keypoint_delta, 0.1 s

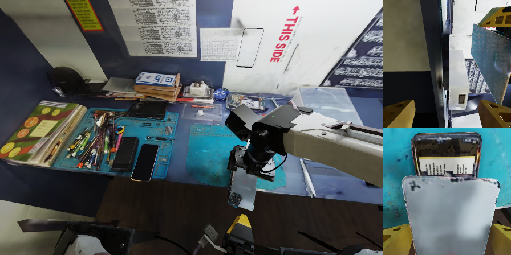R 145 494 155, 1 100 -2, 95 -2 -30, 66. L 119 557 27, 34 1 94, 0 -100 1, 55. Camera 565, -4 84 54, 100 5 0

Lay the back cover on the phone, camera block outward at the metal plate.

R500498502502499500493500502 L500500500500496501500505501
